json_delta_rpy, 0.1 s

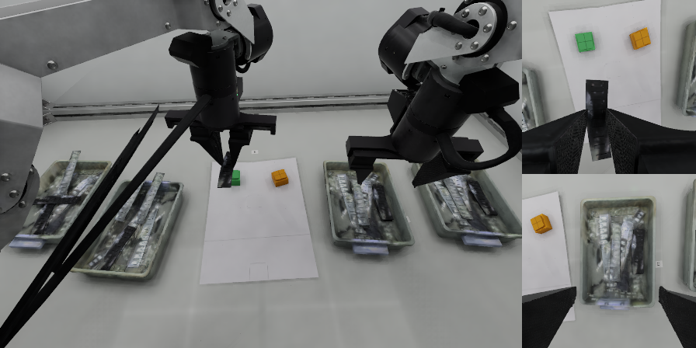R 302 -225 148, 17 -2 -99, -11 -99 0, 87. L 355 36 153, -1 1 -100, -15 -99 -1, 21. Camera 35 -21 456, 69 0 -73, -3 -100 -3

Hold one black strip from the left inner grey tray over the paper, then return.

{"right": {"grip": 1.00}, "left": {"position": {"x": -0.3, "y": 0.1, "z": -0.4}, "grip": 0.12}}
